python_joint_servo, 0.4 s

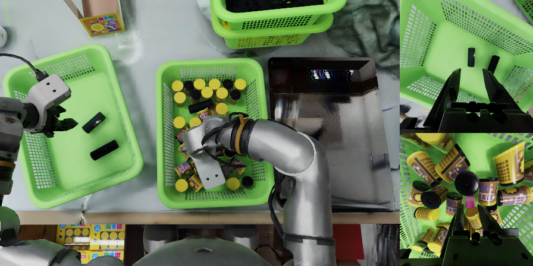R joints -93 -21 102 16 -15 -37 60, 240 -11 28, 3 -9 -100, -33 94 -10, 26. L joints -74 84 -70 20 -37 42 -67, 305 299 117, 24 -24 -94, -70 -72 1, 39. Camera 145 9 708, 21 -1 -98, 0 -100 1
right.servo_j([-1.631, -0.370, 1.777, 0.285, -0.261, -0.647, 1.040])
right.gripper.move(0.026)
left.servo_j([-1.294, 1.475, -1.214, 0.355, -0.639, 0.726, -1.164])
left.gripper.move(0.039)

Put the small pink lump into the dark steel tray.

right.servo_j([-1.596, -0.343, 1.793, 0.324, -0.303, -0.646, 1.009])
right.gripper.move(0.027)
